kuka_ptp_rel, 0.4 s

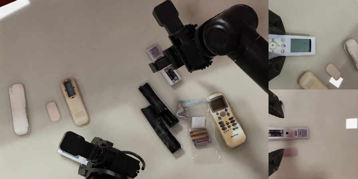R joints -31 -30 30 -83 -76 71 -39, 486 -223 90, 30 5 -95, 17 -99 0, 71. L joints -2 10 -46 -91 70 -3 83, 325 89 15, 30 30 -91, 70 -72 0, 48. Camera 154 16 1181, 25 -10 -96, -38 -92 0

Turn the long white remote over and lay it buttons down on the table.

R: PTP_REL {A1 1.60, A2 -1.12, A3 -1.15, A4 -1.89, A5 -1.46, A6 -0.37, A7 1.16}
R: GRIP(71.6)
L: PTP_REL {A1 0.41, A2 0.76, A3 0.02, A4 -3.06, A5 0.15, A6 0.31, A7 1.78}
L: GRIP(4.0)
